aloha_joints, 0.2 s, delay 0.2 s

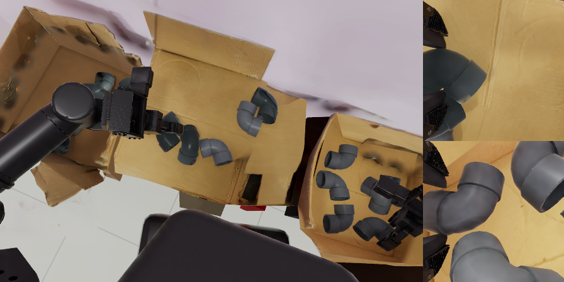R joints -64 -74 117 -89 -36 39 42, 149 -512 -49, -40 4 -92, 73 -59 -34, 64. L joints -34 53 -49 -100 126 48 58, 376 189 55, 12 -21 -97, 1 -98 22, 59. Camera 161 28 864, 24 3 -97, 11 -99 0
[-0.589, 0.925, -0.857, -1.750, 2.206, 0.844, 1.011, 0.72, -1.117, -1.291, 2.036, -1.560, -0.633, 0.687, 0.737, 0.78]

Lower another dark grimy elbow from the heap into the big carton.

[-0.589, 0.923, -0.859, -1.746, 2.200, 0.846, 1.008, 0.22, -1.114, -1.288, 2.036, -1.556, -0.635, 0.685, 0.735, 0.86]
